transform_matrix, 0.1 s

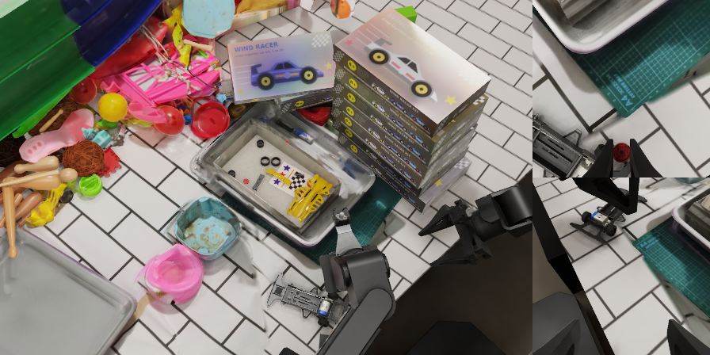R 263 -78 108, 41 71 -57, 87 -50 0, 59. L 352 61 81, 35 -21 -91, -50 -87 1, 11. Camera 122 459 1151, 38 -34 -86, -67 -74 0
right matrix: 0.286 0.866 0.411 0.263 0.495 -0.501 0.710 -0.078 0.821 0.000 -0.572 0.108; gripper: 0.059
left matrix: 0.793 -0.497 0.352 0.352 -0.452 -0.867 -0.208 0.061 0.409 0.006 -0.913 0.081; gripper: 0.011

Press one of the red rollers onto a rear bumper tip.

right matrix: 0.286 0.865 0.412 0.263 0.494 -0.501 0.710 -0.078 0.821 0.000 -0.571 0.108; gripper: 0.060
left matrix: 0.734 -0.579 0.354 0.330 -0.521 -0.815 -0.252 0.062 0.435 0.001 -0.900 0.082; gripper: 0.000
